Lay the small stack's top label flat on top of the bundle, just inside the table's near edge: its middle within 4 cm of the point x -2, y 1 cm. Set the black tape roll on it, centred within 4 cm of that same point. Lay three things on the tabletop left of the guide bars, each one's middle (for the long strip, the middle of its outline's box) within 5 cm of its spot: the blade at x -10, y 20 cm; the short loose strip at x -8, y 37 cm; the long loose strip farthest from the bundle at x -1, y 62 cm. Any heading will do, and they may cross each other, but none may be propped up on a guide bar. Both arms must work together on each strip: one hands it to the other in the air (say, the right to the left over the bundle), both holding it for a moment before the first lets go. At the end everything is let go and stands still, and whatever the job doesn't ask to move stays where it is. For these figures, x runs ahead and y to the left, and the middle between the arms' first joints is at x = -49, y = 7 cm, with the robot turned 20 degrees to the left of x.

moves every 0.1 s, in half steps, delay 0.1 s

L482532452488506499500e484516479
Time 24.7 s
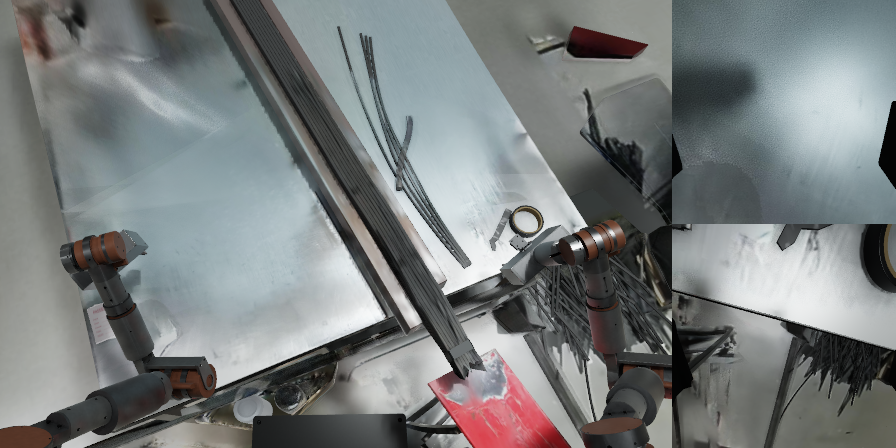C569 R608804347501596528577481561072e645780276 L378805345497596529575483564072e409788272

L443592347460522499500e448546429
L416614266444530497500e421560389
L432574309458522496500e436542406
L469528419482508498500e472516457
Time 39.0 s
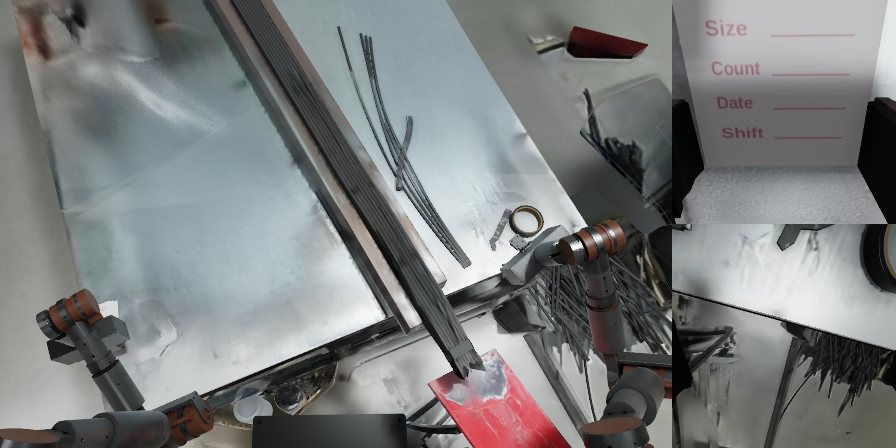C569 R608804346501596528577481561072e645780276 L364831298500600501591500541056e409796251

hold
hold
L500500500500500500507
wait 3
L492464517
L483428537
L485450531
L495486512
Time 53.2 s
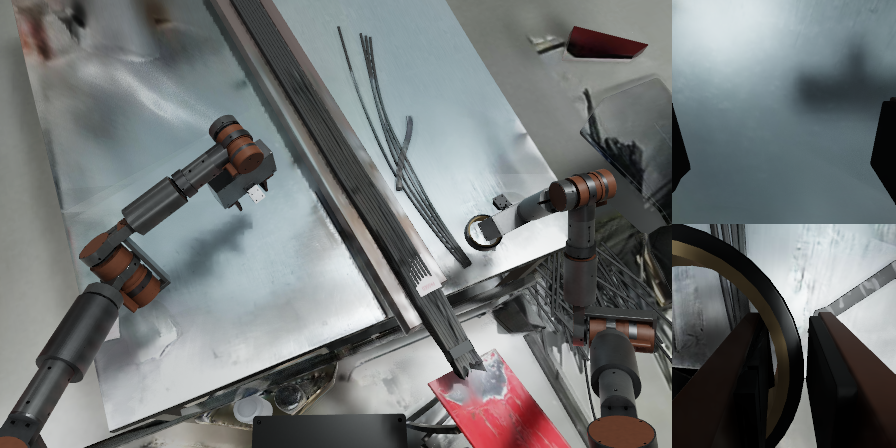C569 R592790362490597521589499546012e624773296 L451786377501600500424501434066e398728323

R279554385498480500500e361564454
R322530398502484504500e388546454
R416508451502492504500e448520475
R483502488
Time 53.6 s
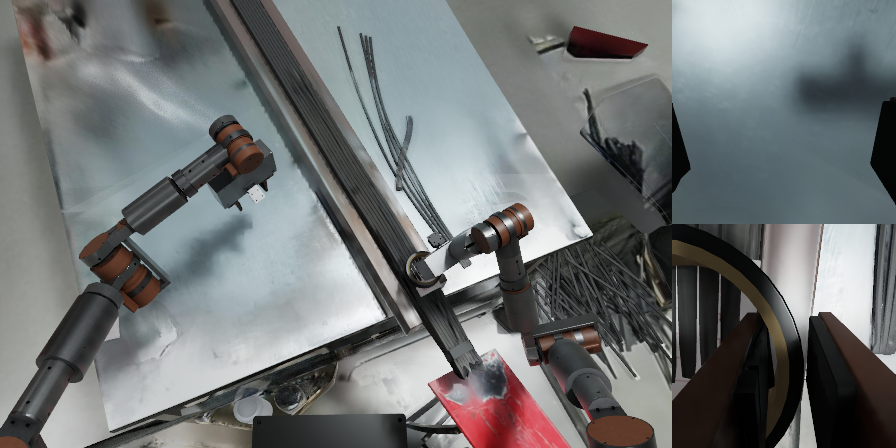C569 R557799343488597519583500556012e604782290 L451786377501600500424501434066e398728323

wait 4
R500502500
R500506500
R500506500e520496506
R500504500e523494508
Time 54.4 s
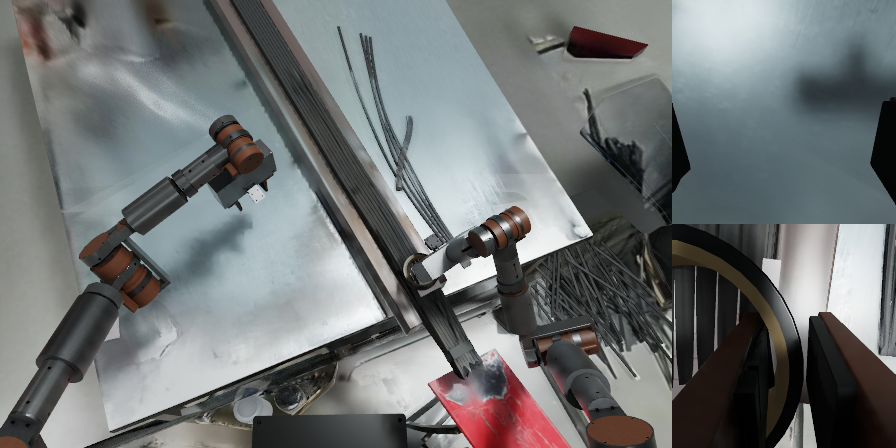C569 R556800342487597520584500555012e604783289 L451786377501600500424501434066e398728323

R502504502
R500504500
R500504500
R500504500e520494506
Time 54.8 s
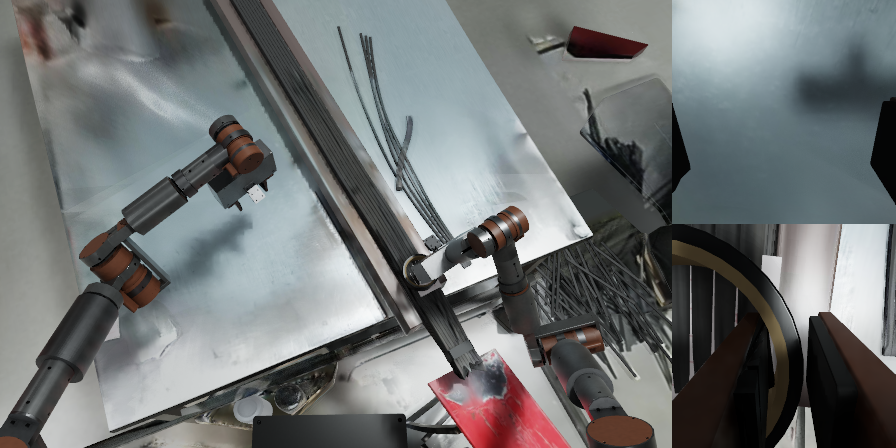C569 R556800343487597520583500555012e607782290 L451786377501600500424501434066e398728323

R500504500e523492508
R500500500
R500500500
hold
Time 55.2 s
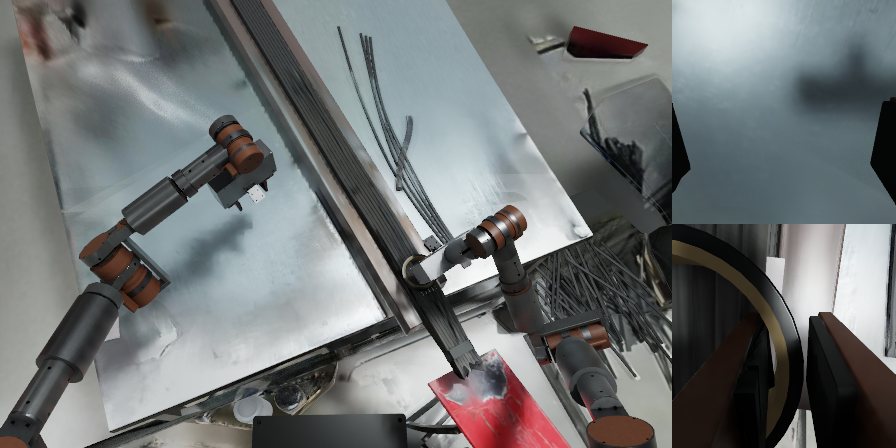C569 R556801342487597520584500555012e609781291 L451786377501600500424501434066e398728323

hold
R500500500500500500524
R500500500500500500524
R500456500500500500508
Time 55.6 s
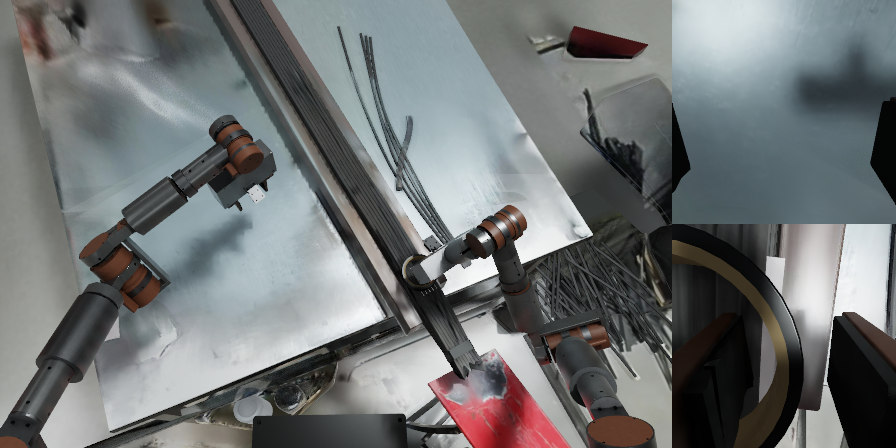C569 R556801342487597520584500555032e609781291 L451786377501600500424501434066e398728323

R500412500
R497436506e502462542
R497482506e515482517
hold
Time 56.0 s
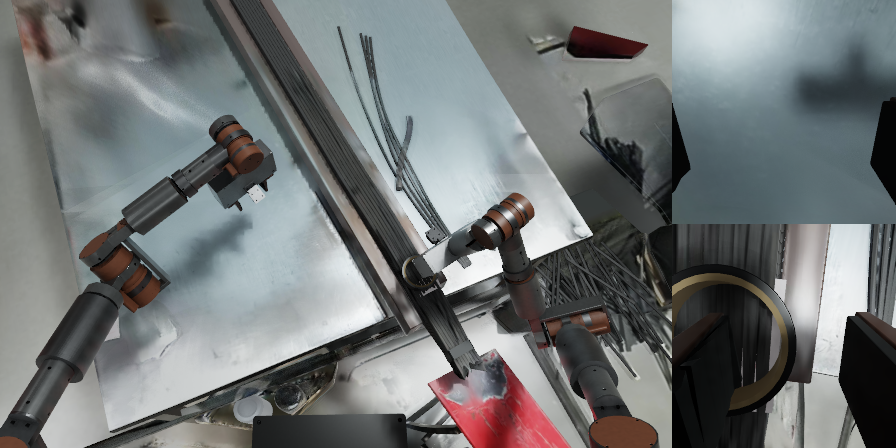C569 R556789343487597520584500555036e607775298 L451786377501600500424501434066e398728323

hold
R512508521500514502500e504502498
R554534575497552506500e515506491
R616568626495590506500e527512486
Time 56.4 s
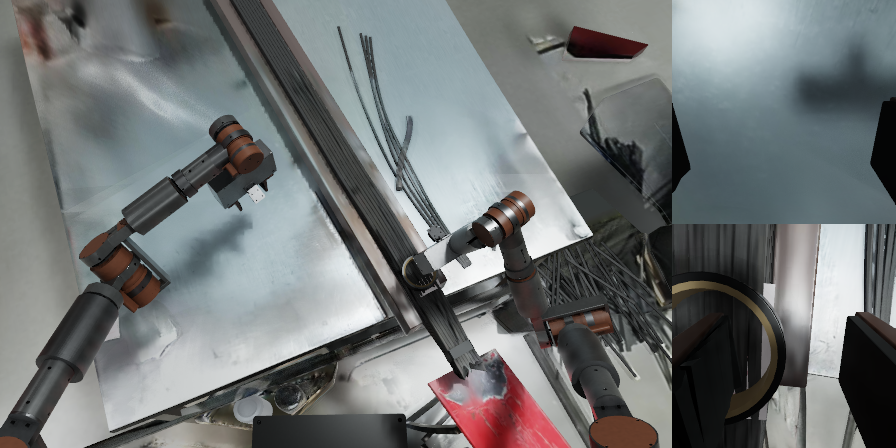C569 R558791347488597521589501546036e609775298 L451786377501600500424501434066e398728323

R679598640496612502500e536514483
R709608612496610498500e538512481
R703602572497592494500e536510483
R638568532499556494500e523506488
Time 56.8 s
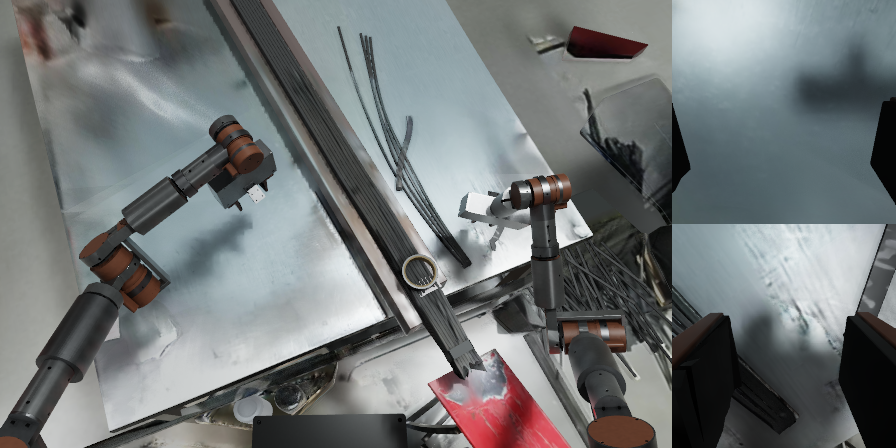C569 R602814376507597522592502462036e616778294 L451786377501600500424501434066e398728323

R556526507498520496500e508504495
R510506501
hold
hold
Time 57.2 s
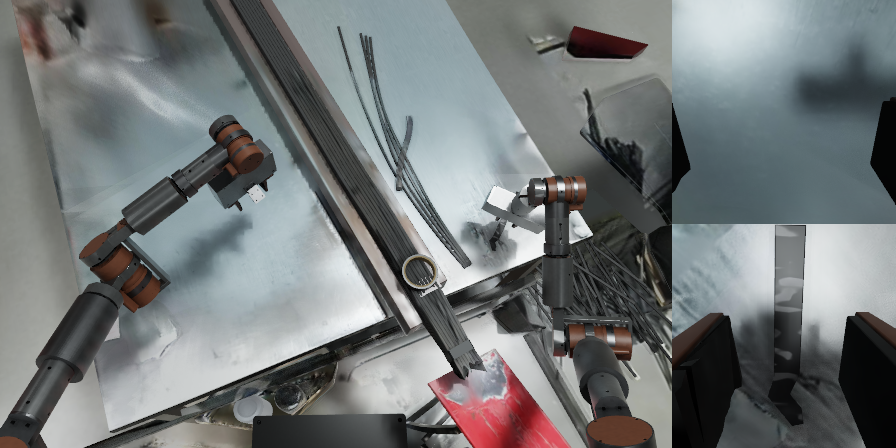C569 R609817376511597520589500454036e618779293 L451786377501600500424501434066e398728323

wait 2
R500524500502502500500e497508492
R500570500502506500500e492520477
R500580496498506500500e490520477
R499544494e493510489
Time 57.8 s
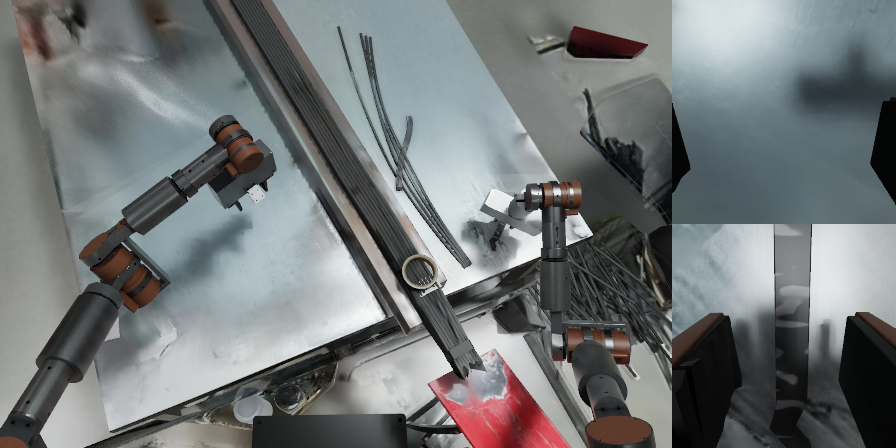C569 R609828377511597521587500451036e617781291 L451786377501600500424501434066e398728323

R498510498
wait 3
R500502500
R500504500
R500504500
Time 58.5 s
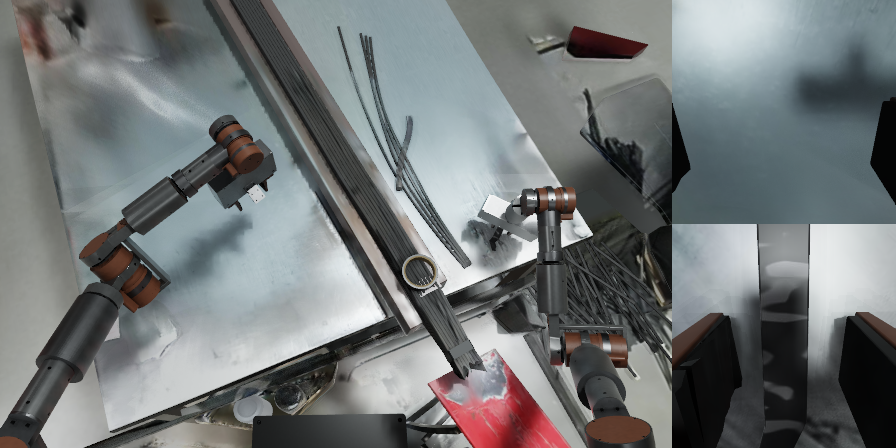C569 R609830376511597520587500451036e617782289 L451786377501600500424501434066e398728323

R500504500
R500504500
R500504500
R500504500
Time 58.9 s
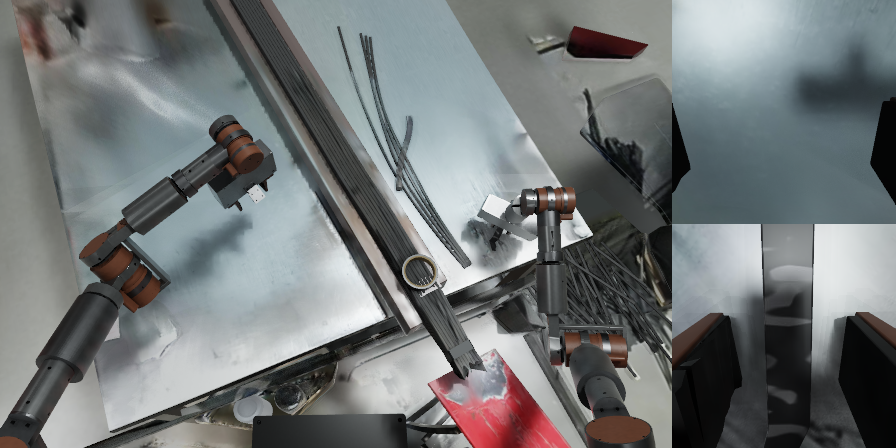C569 R609830377511597520587500451036e617782289 L451786377501600500424501434066e398728323

R500504500
R500504500
R500504500
R500504500
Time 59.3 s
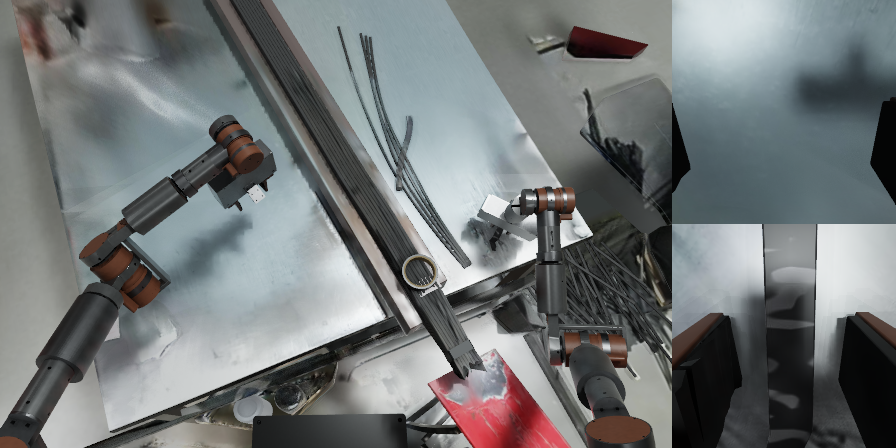C569 R609830377511597520587500451036e617782289 L451786377501600500424501434066e398728323

R502504498
R500504498
R500504500
R500504500
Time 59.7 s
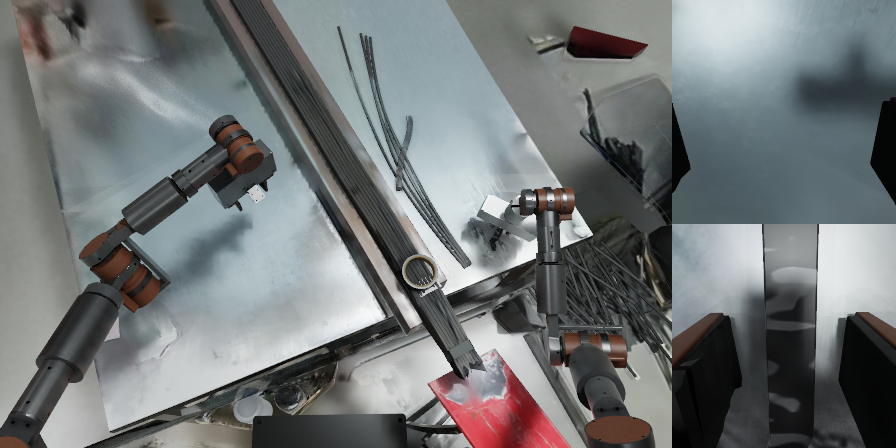C569 R609831377511597521587501451036e617782289 L451786377501600500424501434066e398728323

R500506500
R500504500
R500504500
R500500500
